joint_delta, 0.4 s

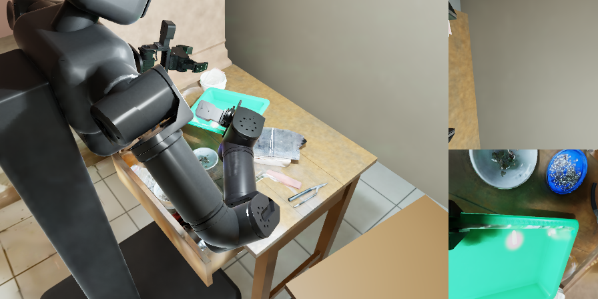R joints -10 -41 46 -120 35 17 55, 376 -41 104, 28 55 -79, 79 34 51, 4. L joints 22 9 3 -137 8 40 -6, 466 220 228, 96 -15 -25, -16 -99 0, 107. Camera -188 -701 920, 44 54 -72, 77 -63 0

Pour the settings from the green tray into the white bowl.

R487591529536508566525496
